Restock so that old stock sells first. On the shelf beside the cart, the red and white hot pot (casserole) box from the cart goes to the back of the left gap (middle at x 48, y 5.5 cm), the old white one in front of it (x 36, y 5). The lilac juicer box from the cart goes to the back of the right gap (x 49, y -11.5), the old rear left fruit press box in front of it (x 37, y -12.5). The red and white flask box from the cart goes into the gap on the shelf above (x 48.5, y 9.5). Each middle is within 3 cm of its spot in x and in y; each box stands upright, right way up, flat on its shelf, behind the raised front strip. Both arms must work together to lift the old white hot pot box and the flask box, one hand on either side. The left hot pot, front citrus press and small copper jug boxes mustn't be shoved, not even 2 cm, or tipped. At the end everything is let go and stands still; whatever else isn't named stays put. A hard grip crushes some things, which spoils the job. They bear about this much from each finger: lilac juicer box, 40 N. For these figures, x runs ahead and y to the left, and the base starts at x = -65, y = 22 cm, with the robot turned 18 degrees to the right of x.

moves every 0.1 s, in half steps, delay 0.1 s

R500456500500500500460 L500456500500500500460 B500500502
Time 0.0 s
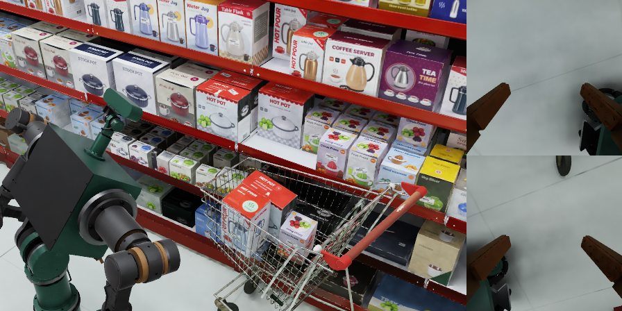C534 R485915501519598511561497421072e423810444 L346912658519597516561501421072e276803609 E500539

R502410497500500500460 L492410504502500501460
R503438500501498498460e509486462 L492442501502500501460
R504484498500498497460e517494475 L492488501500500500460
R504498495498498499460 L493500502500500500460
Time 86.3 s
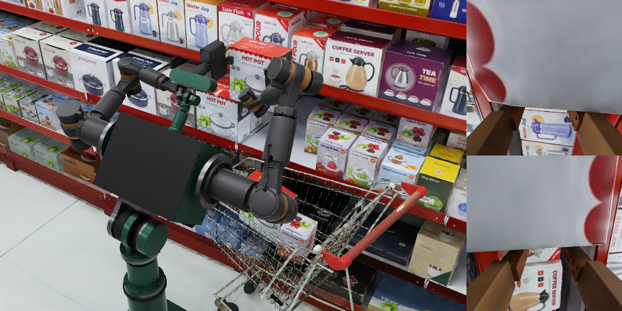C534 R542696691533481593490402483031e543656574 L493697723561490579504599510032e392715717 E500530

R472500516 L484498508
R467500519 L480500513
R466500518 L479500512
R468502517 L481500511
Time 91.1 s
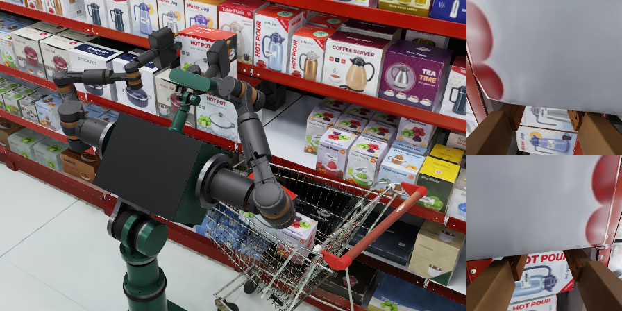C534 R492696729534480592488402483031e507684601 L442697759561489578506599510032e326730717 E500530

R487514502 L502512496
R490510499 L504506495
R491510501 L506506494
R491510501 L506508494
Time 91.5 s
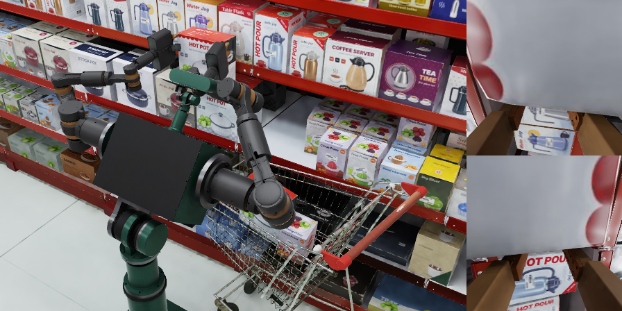C534 R491698730533480592489402483031e506686601 L441699760561489579506599510032e325731717 E500530

R490510499e509508506 L506510494
R490512499e510508508 L506510494
R493514500 L506510494
R491512501 L506508494
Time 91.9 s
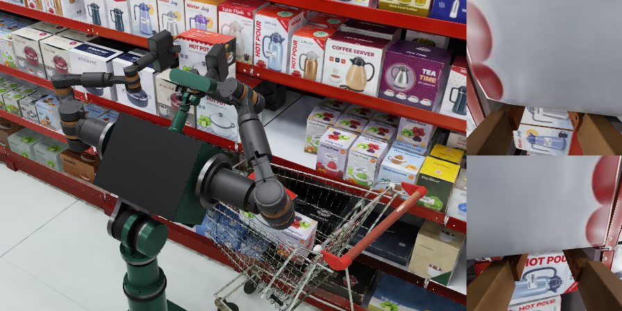C534 R491700730533480592489402483031e507687603 L441701760561488579506599510032e325732717 E500530

R491508501 L506504494
R491504501 L506502494
R500502493 L496500501
R510502486 L486500507
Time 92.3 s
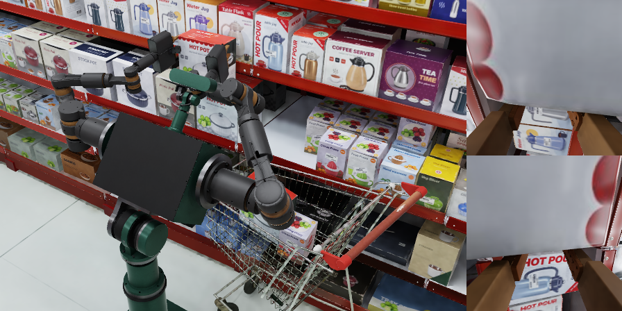C534 R491701729533480592489402483031e508687603 L441702760561488578506599510032e324732716 E500530

R513502487 L481500511
R514502488 L481500511
R514500488 L481500511
R517500489 L480500513
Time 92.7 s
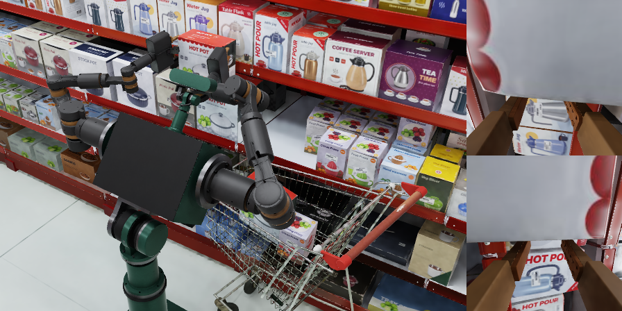C534 R491702727530481593489402483031e511684601 L439702760564488576506599511032e320733714 E500530

R499486477 L476486492
R480472463 L471474467
R462458446 L463456445
R453448433 L456448433
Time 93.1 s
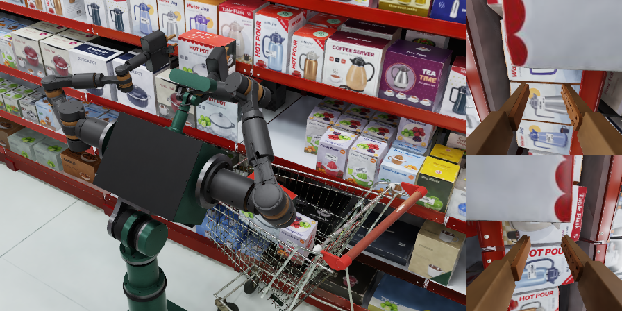C534 R490699722530481593489402483031e511680599 L435700757564489576505599510032e316732713 E500530

R471466459 L472464458
R493488490 L492486488
hold
hold
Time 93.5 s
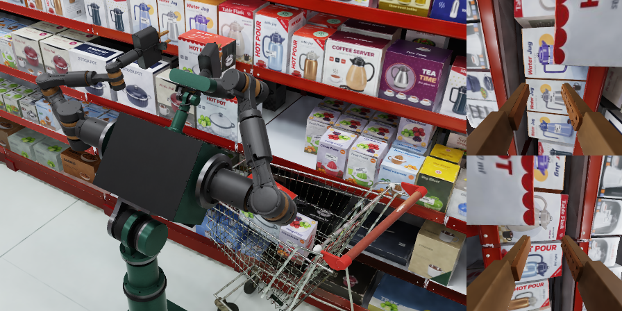C534 R484692713529480593489402483031e509673594 L430692748565487575506599511032e313729711 E500530

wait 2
R511510502e508500502
R541538504492500506500e535498506
R583580502482502512500e570498508
R624620495473504518500e603502511
R650662477465504523500e631512509
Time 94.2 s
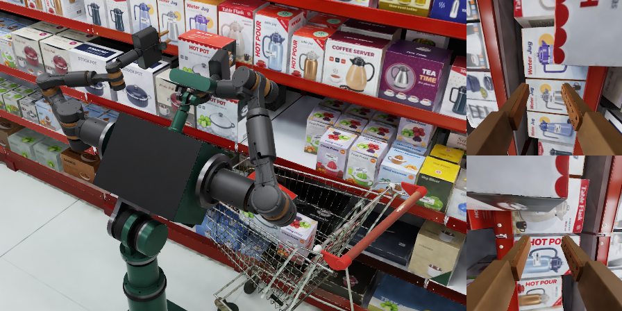C534 R496705714531491595495400492031e520674595 L430692748565487575506599511032e313729711 E500530

R666700450458506530500e650524501
R669730414453510534500e659538493
R657748374451512538500e661552482
R634754337447514540500e658564470
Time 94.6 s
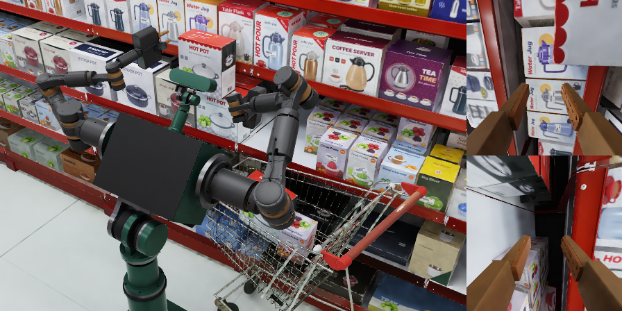C534 R525742703533523591515403519031e546678595 L429692748565487575506599511032e313729711 E500530

R606742305447516540500e647570458
R573714288450516540500e629570448
R543678289456514539500e608564442
R521634311462514533500e586556445
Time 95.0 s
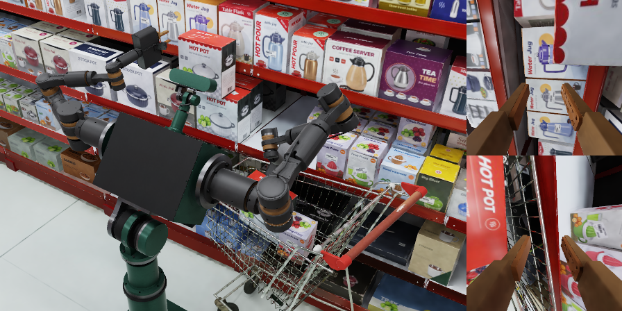C534 R548793664529564571545426549031e577692587 L429692748565487575506599511032e313729711 E500530

R506592350471510524500e561544457
R499550412484506513500e533526473
R499518467493504504500e512512492
R499504496
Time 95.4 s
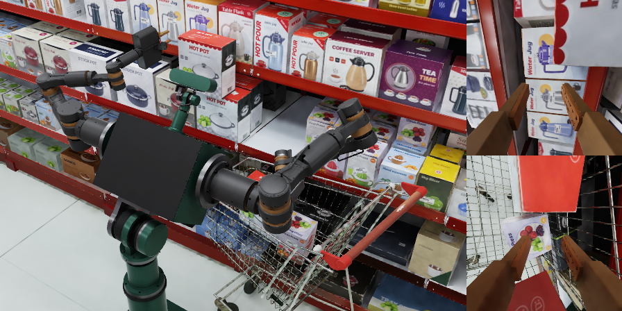C534 R550814631520583553561447559031e590701578 L430692748565487575506599511032e313729711 E500530

hold
hold
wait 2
L511510498497502499500e508500504
L535536488488502503500e531496518
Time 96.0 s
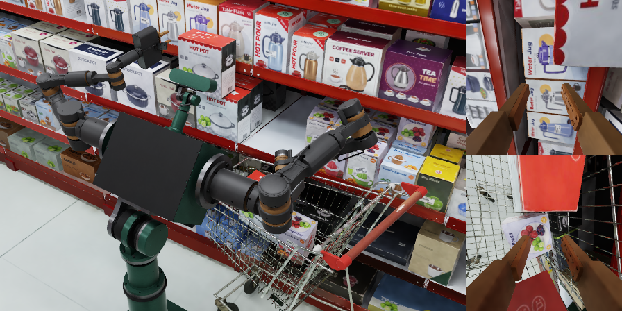C534 R550815631520583552561448559031e591701578 L430693748565488575506599511032e315729712 E500530

L566572473477504508500e564492534
L592600451472508512500e594490543
L601622431468508517500e616490545
L597634414468506524500e635490540
